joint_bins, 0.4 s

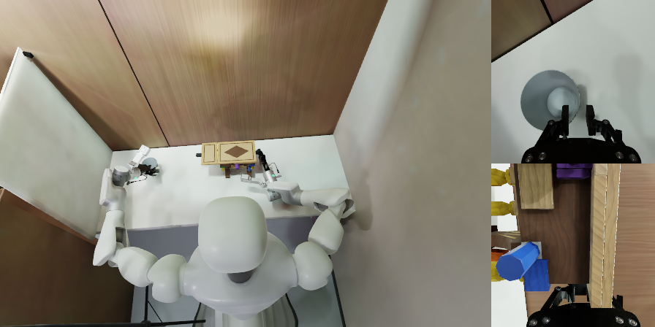R joints 80 36 -122 -89 20 35 -45, 631 -129 148, 97 23 0, 0 1 100, 14. L joints -53 58 45 -63 -28 38 -46, 603 451 118, 61 -23 -76, -50 -85 -14, 21. Camera -136 -29 1298, 52 -2 -85, -7 -100 -3

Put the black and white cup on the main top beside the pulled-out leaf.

128 128 128 128 128 128 128 0 125 116 132 144 133 121 129 79
